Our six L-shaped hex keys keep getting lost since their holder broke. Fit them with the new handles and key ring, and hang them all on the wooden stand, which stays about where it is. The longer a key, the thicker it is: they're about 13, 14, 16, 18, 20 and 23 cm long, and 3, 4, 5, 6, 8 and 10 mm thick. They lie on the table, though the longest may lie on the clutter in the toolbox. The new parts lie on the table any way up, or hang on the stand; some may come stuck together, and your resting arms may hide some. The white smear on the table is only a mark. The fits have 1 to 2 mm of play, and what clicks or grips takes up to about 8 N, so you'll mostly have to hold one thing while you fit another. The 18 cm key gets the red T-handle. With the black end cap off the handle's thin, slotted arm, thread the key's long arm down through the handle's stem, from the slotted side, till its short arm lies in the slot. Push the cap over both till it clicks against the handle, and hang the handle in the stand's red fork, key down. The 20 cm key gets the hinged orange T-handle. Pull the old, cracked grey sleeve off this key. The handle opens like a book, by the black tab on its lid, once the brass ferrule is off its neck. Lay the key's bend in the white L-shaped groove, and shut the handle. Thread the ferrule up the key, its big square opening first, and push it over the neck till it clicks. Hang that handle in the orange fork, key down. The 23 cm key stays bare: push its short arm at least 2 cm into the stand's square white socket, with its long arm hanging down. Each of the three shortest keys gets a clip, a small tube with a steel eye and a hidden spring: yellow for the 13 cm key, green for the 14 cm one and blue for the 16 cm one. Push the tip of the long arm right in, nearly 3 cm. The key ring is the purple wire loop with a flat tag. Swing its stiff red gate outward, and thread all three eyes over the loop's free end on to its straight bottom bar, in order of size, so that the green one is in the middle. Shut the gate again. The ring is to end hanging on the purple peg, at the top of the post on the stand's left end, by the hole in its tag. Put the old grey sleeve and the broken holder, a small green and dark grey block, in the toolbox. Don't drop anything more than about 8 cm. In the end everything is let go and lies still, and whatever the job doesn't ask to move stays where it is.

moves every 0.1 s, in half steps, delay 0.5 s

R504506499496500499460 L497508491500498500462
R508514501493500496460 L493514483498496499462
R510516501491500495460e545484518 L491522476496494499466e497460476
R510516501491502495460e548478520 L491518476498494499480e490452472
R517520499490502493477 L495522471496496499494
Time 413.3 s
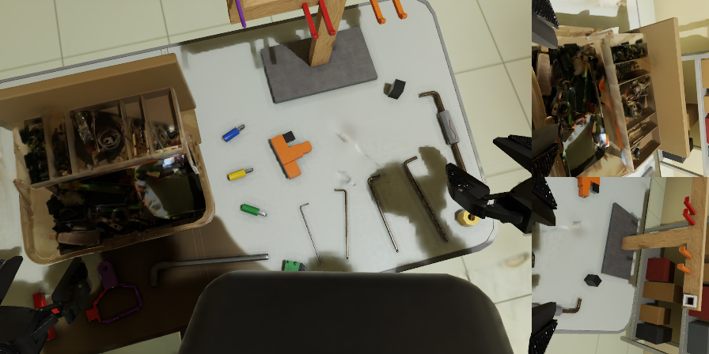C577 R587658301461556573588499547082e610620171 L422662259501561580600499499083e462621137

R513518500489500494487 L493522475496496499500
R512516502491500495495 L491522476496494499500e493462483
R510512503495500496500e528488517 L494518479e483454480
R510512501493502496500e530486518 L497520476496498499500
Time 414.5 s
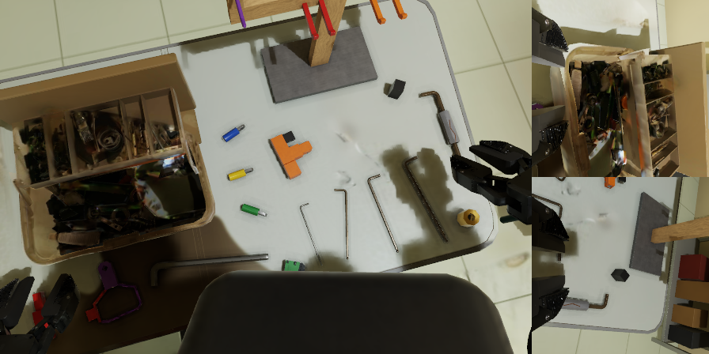C577 R592667300467572562589500546027e625618183 L417670248493563577600500509046e461604128

R508514501493500496500 L495518477499496497500
R508516502491500495500 L493518477498494499500e489474496
R504516501490500497500 L491520474496494499500e480468496
R504514501490502497500 L496522473496496499500
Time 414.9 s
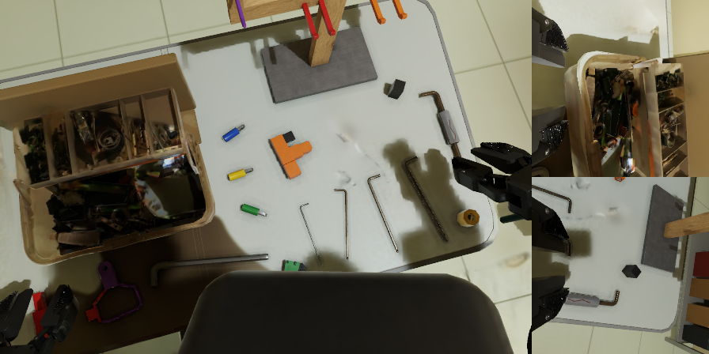C577 R594670300470576557589500546027e628619188 L415674243490564576599500513046e459598127

R506516502491502495500e523490533 L493522475498494499500
R505516504491500495500e529480534 L491520476498494499500e488480498
R508516501493500496500 L492516481e477476499
R503514499493500496500 L496518480496496499500
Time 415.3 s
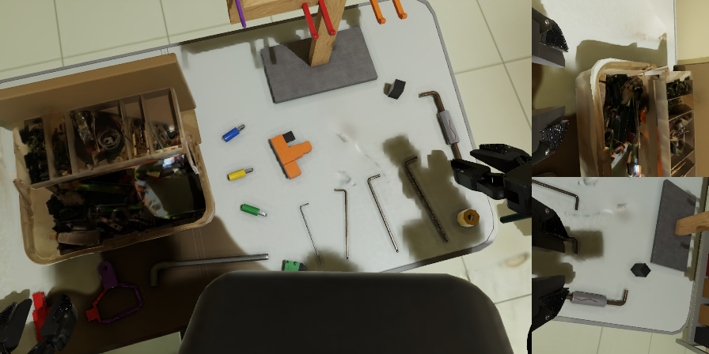C577 R595673300473581553589500546027e632619194 L413677239488565575599499516046e457593126

R498514499491500495500 L495518477496494499500
R497514503491500495500e523486541 L493518477498494499500
R497514503490500497500e530474539 L491520474498494499500e485484500
R504518499489502494500 L493520477e479482502
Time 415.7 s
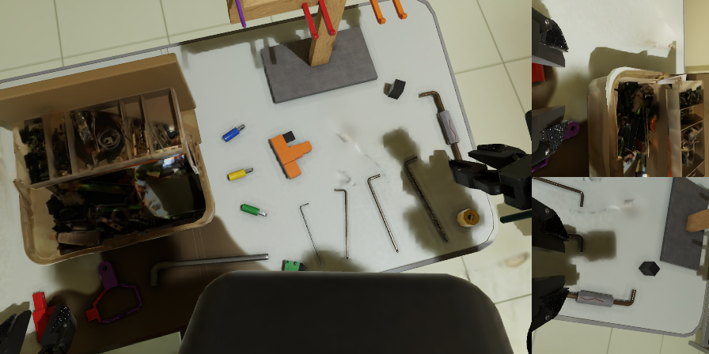C577 R596676301476584548589500545027e635618201 L411681235486566574598499520046e456590126

R503518499491502495500 L495522475497496497500
R497514503491500495500e522476536 L493520475496494499500
R497512501492500498500e529460534 L493516481
R502516501493500496500 L492516481498496499500e487490500
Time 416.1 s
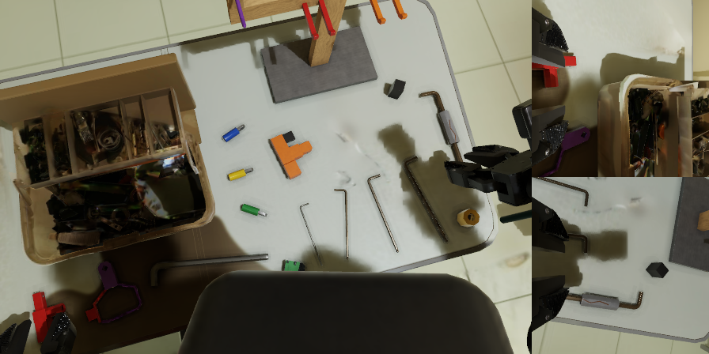C577 R595679300478588543589501545027e638619207 L410684231483567572597500523046e455588126

R495518494489502494500 L492516479498494499500e485490501
R490514499489500494500e522462549 L493520475
R493514502491500495500e525450548 L493520475498496499500
R494518498491500495500 L493520477498494499500
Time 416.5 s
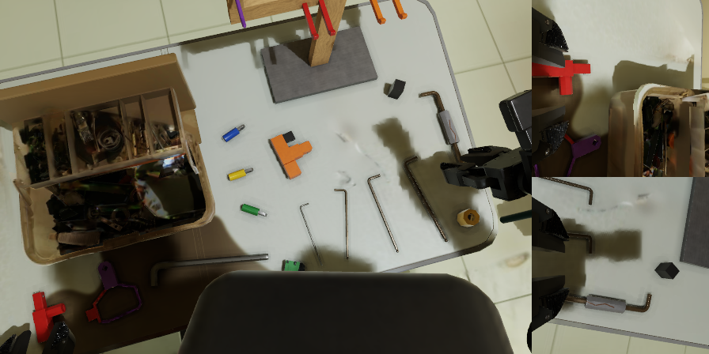C577 R595681301481591537590501544027e641616215 L408688226481569570596499526046e453586126

R493520496489502496500 L492518479498494499500
R492516499489502494500 L490518478498494499500e489496503
R495512503493500496500 L491514482e484492503
R489516501491500495500 L499510489
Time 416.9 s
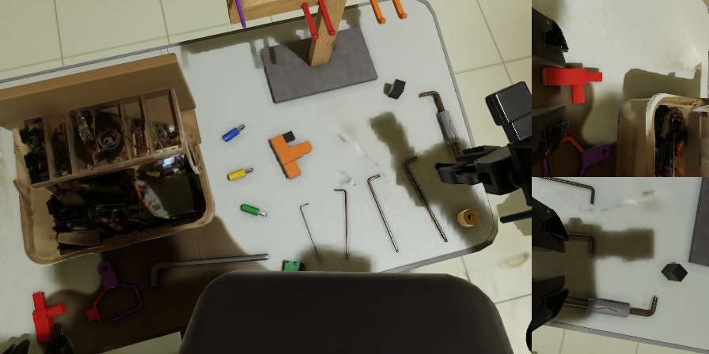C577 R593684301484593532590501544027e645610223 L406691222479570569596500529046e452585126

R484518499487502494500 L501504496
R485518500487500494500
R487518500489500494500
R488516498489500494500e471338623 Le487492502
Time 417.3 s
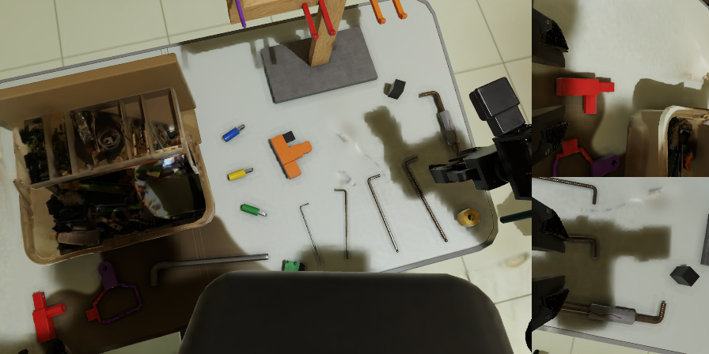C577 R592687300487596525590501543027e647603232 L404694218476570567594500533046e452586126

R494516498490500493500e457352614 Le485490501
R495516490492498493500
R492516487492500498500
R490510499495500496500
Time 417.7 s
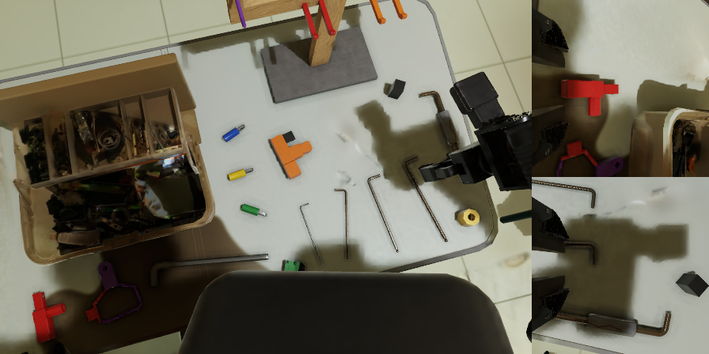C577 R588690300490598518590501543027e647593245 L404695217476570567594500533046e451585126

R491510503495500496500e469478545
R491510501495500496500
R494508500494500498500
R494506500494500498500
